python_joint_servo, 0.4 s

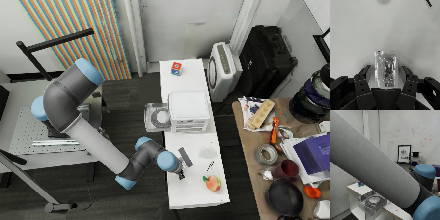R joints -220 -51 93 -138 -77 -63, 647 -294 20, 22 10 -97, 40 -91 -1, 54. Camera 573 -531 1134, 2 46 -89, 100 -7 -1
arm.servo_j([-3.835, -0.892, 1.615, -2.400, -1.351, -1.098])
arm.gripper.move(0.054)

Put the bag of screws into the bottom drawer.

arm.servo_j([-3.832, -0.890, 1.613, -2.401, -1.351, -1.094])
arm.gripper.move(0.007)
